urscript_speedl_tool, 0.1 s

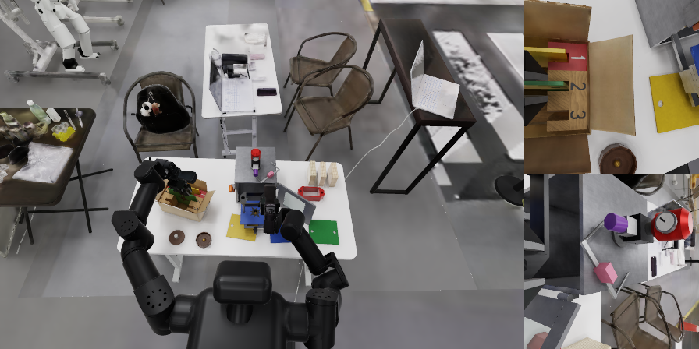R 53 1137 639, -1 55 84, 100 0 1, 27. L -337 1206 696, 29 96 -5, -31 4 -95, 15. Camera 1380, 2 83 56, 100 -2 0

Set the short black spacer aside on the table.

speedl(in_tool([0.039, 0.070, 0.001, 0.00, -0.02, 0.10]), a=5) # right
rq_move(255) # right
speedl(in_tool([0.103, 0.031, -0.003, 0.32, -0.02, 0.08]), a=5) # left
rq_move(219) # left
